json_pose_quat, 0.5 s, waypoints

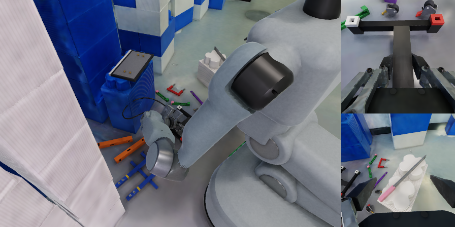R 410 -458 358, 74 29 -60, 36 -93 -1, 101. L 380 8 44, 2 -70 -71, -100 -3 0, 34. Camera -143 566 1000, 50 -44 -75, -66 -75 0
{"right": {"position": [0.410, -0.458, 0.358], "rotation": [0.088, -0.881, -0.160, -0.436], "gripper": 0.101}, "left": {"position": [0.380, 0.008, 0.044], "rotation": [0.266, 0.664, -0.643, 0.273], "gripper": 0.034}}

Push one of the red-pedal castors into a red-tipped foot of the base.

{"right": {"position": [0.384, -0.452, 0.345], "rotation": [0.100, -0.877, -0.197, -0.427]}, "left": {"position": [0.379, 0.009, 0.061], "gripper": 0.000}}
